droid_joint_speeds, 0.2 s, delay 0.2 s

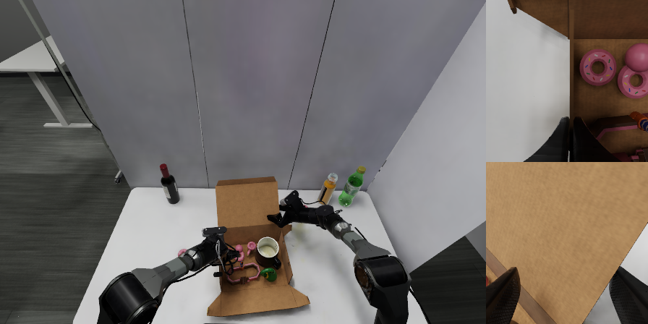R joints 12 118 -80 70 38 -87, 475 -88 143, 43 69 -58, 77 -62 -17, 67. L joints -39 101 -62 16 46 -56, 303 124 91, 26 3 -97, 14 -99 0, 3. Camera -46 32 945, 71 2 -71, 3 -100 1

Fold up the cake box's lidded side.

[0.06, -0.26, 0.43, 0.22, -0.08, -0.44, 0.33, 0.00, 0.00, 0.00, 0.00, 0.00, 0.00, 1.00]
